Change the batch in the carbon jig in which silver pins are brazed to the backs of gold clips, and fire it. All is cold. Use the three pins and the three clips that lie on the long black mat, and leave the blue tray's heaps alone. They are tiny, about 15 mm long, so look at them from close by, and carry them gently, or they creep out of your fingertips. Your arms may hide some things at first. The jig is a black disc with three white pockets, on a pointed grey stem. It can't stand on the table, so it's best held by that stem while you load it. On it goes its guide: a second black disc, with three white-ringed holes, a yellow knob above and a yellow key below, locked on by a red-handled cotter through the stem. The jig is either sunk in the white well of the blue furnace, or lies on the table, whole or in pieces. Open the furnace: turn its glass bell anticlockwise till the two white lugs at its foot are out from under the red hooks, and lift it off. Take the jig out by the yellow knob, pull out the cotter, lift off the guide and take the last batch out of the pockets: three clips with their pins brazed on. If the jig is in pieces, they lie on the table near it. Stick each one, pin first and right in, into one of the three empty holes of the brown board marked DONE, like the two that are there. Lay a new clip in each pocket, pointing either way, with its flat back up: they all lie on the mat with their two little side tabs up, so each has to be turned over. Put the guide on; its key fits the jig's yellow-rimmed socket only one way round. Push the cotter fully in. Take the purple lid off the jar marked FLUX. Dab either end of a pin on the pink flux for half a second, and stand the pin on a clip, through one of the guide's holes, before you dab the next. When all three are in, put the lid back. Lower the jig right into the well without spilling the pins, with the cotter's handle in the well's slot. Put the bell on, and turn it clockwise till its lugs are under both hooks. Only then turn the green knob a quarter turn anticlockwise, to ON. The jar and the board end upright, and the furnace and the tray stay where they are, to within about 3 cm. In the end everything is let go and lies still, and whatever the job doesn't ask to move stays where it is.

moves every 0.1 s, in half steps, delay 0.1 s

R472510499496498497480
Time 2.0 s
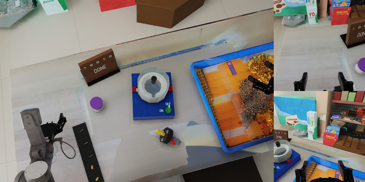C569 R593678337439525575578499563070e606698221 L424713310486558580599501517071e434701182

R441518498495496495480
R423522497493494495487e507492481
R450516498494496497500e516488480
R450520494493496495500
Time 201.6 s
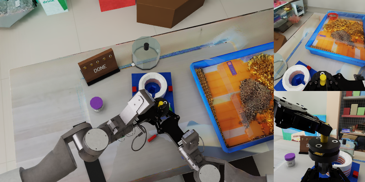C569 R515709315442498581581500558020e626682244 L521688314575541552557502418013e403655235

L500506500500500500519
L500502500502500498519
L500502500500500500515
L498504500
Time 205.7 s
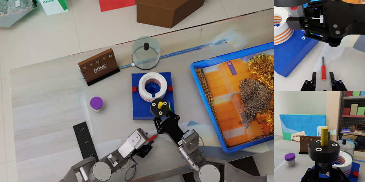C569 R515709315442498581581500558020e626682244 L512736295565558550561500421029e403670223

hold
hold
L504514501
L506522501
L506524499
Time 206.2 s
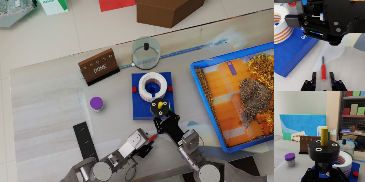C569 R515709315442498581581500558020e626682244 L512737295564558550561500421029e404670223

L506520499
L504512499
L504512501
L504512503
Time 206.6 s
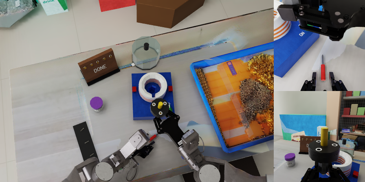C569 R515709315442498581581500558020e626682244 L513740295564558550561500421029e405672224

L506516501
L506514501
L504510499500502500471
L502504498500502500471
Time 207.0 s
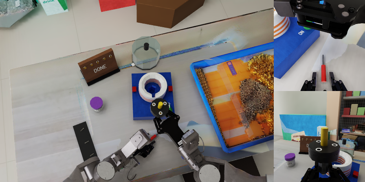C569 R515709315442498581581500558020e626682244 L513743296564558550561500421029e406673225

L500502498500500500483
L500500498500500500491
L500500498500500500491
L502500498500500500491
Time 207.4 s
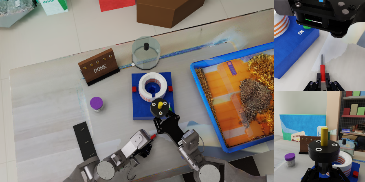C569 R515709315442498581581500558020e626682244 L513743296565558549561500420010e406673225

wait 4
L500486498
L500472498
L489436502
L479408507503500496491
L458390509507502493491
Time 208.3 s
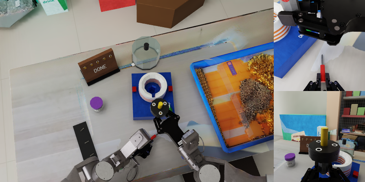C569 R515709315442498581581500558020e626682244 L513736295565559549560499420010e403670223

L442392508509502493491
L433394511509502495491
L436394509509502493491e465448433
L475408530509500495491e486476475
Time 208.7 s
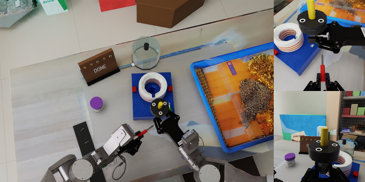C569 R515709315442498581581500558020e626682244 L502715295569553549558500419010e395659216

L514426547507500495491
L525452533505502495491
L506482515
L497500504
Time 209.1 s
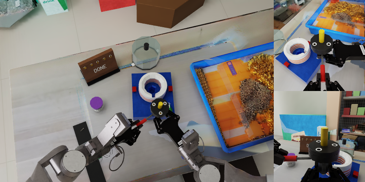C569 R515709315442498581581500558020e626682244 L503703301571549551558501419010e395657215

hold
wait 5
L504498503500502500491
L509498508
L509498508500502500491
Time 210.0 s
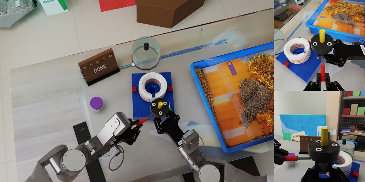C569 R515709315442498581581500558020e626682244 L503703301571549551558501418010e395657215

L509498508
L510498510
L507498507
hold
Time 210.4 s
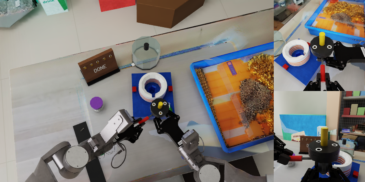C569 R515709315442498581581500558020e626682244 L505703303571549550557501418010e396657218

hold
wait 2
L504500503
L509500506
L513500508
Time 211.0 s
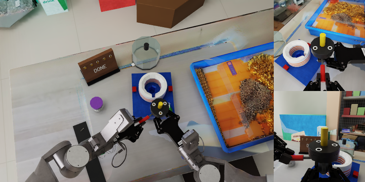C569 R515709315442498581581500558020e626682244 L505703303571549550557501418010e396658219

L513498508
L507500505
hold
hold
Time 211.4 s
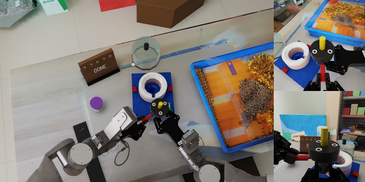C569 R515709315442498581581500558020e626682244 L507703305571549550557501418010e397658221

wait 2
L507500505
L515500509
L511500508
L511500506
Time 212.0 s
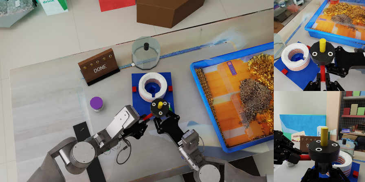C569 R515709315442498581581500558020e626682244 L509703306571549550557501418010e398659223

L511500508
L513500508
L507500505
L507500505
